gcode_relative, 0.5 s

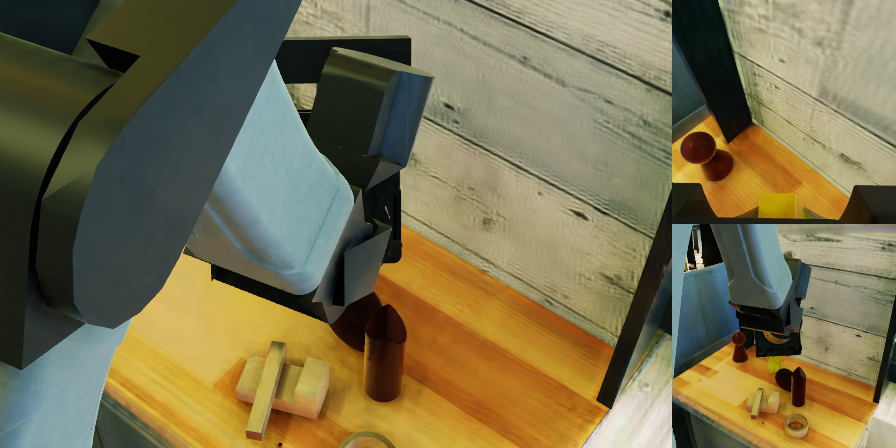R 417 152 47, 62 53 -58, 64 -77 -1, 36. Camera 28 -160 627, 51 41 -76, 62 -78 0

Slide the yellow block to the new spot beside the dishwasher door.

G91 G1 X0.0 Y0.0 Z0.0 A0.0 B0.0 C0.0 S20.2
